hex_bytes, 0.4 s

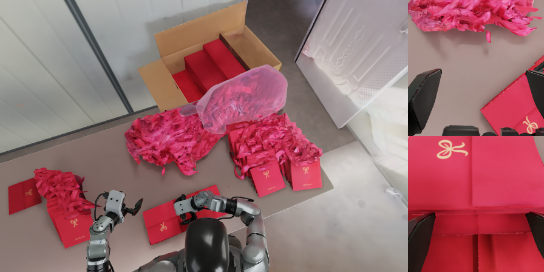R -118 1031 133, -70 67 -26, -34 1 94, 82. L -280 851 168, 26 62 74, 95 -3 -31, 82. Camera 1059, -1 90 44, 100 1 0

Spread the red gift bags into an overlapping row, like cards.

847800865800800800000800800800800800800000
